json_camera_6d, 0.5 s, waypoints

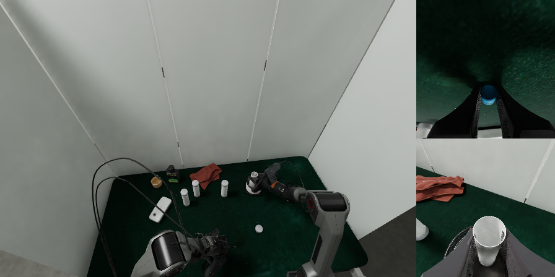R 247 204 1008, -50 -16 85, 81 -44 39, 31. L -32 488 868, -29 44 85, -68 53 -51, 19. Camera 975, -3 -70 -71
{"right": {"position": [0.247, 0.204, 1.008], "rotation": [-0.307, -0.885, -0.351, 0.811, -0.436, 0.390], "gripper": 0.031}, "left": {"position": [-0.032, 0.488, 0.868], "rotation": [0.675, 0.724, -0.143, -0.677, 0.530, -0.511], "gripper": 0.019}}

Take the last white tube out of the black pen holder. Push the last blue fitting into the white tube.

{"right": {"position": [0.248, 0.199, 0.996], "rotation": [-0.307, -0.885, -0.351, 0.811, -0.436, 0.390], "gripper": 0.000}, "left": {"position": [-0.035, 0.465, 0.844], "rotation": [0.707, 0.690, -0.154, -0.652, 0.553, -0.519], "gripper": 0.000}}
